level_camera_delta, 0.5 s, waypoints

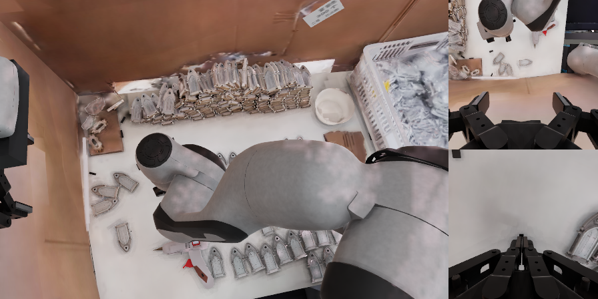R -124 879 184, 2 100 0, 88 -1 48, 1. L -253 390 97, -1 100 -4, 19 -4 -98, 85. Camera 901, 0 95 32, 100 0 0

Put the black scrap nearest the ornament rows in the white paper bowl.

R496490502500501502529 L500500499501500500500
